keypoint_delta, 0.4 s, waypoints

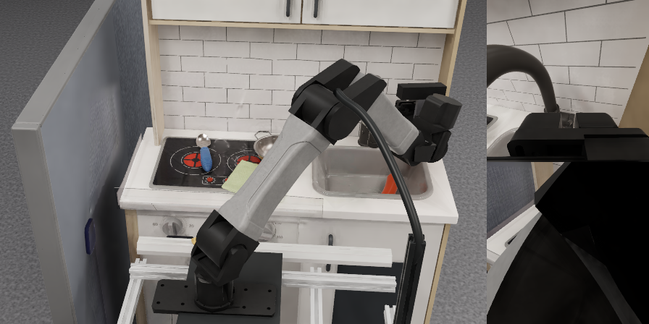R 315 795 1280, -21 15 97, 98 8 20, 0. Camera 914, 0 56 83, 100 0 0

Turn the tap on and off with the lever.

R501483520501499501501499501
